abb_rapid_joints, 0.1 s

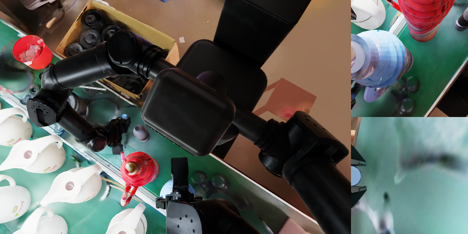R joints 116 -135 -52 -89 -125 58 -41, 113 -341 36, -49 -30 -82, 52 -86 0, 30. L joints -140 29 -133 -147 45 31 -40, 258 94 366, 1 -2 -100, -58 81 -3, 100. Camera 192 37 1076, -22 -15 -96, -56 83 0
T_ROB_R: MoveAbsJ [116.3,-135.3,-51.8,-88.7,-125.1,57.9,-40.9], vmax, fine, tool0;
T_ROB_R: g_MoveTo 30.5;
T_ROB_L: MoveAbsJ [-139.7,28.8,-133.3,-147.4,45.1,30.9,-39.9], vmax, fine, tool0;
T_ROB_L: g_MoveTo 100.0;

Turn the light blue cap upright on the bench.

T_ROB_R: MoveAbsJ [116.6,-135.5,-51.7,-88.3,-124.8,57.7,-40.6], vmax, fine, tool0;
T_ROB_R: g_MoveTo 0.0;
T_ROB_L: g_MoveTo 99.8;
